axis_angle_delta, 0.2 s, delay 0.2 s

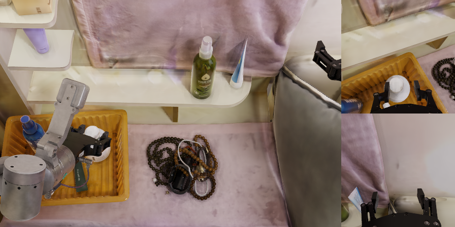R 570 -228 329, 96 12 -26, 13 -99 0, 71. L 507 223 115, 70 -22 -68, -29 -96 0, 45. Camera 120 56 894, 49 1 -87, 2 -100 0

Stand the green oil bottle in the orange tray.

left position: 2.2 -8.1 5.0; rotation: -0.34 -0.92 -0.20 9.1; gripper: 6.6
